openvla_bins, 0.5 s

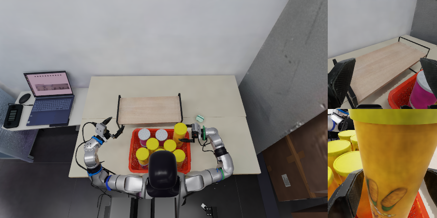R 92 138 1018, -99 4 13, 3 -86 50, 67. L -245 72 949, 59 -66 47, 80 52 -29, 81. Camera 1174, 1 -51 -86

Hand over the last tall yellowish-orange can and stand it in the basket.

128 131 131 128 127 128 167 120 129 128 128 126 126 255
